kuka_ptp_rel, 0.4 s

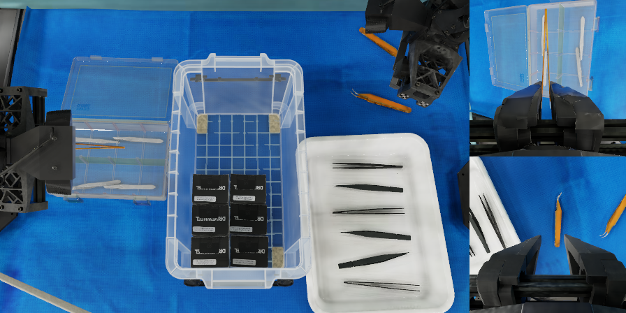R joints -43 -16 41 9 55 -32, 174 -244 126, 4 20 -98, 96 -29 -2, 27. L joints -12 -36 52 26 62 -18, 35 242 169, 32 -32 -89, -94 0 -34, 7. Camera -163 -2 766, 30 2 -95, 2 -100 -1

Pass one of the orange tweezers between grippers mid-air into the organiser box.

R: PTP_REL {A1 -1.51, A2 1.60, A3 5.44, A4 0.08, A5 -7.70, A6 -1.61}
R: GRIP(27.0)
L: PTP_REL {A1 5.08, A2 0.71, A3 5.56, A4 -6.23, A5 -8.96, A6 4.42}
L: GRIP(0.0)
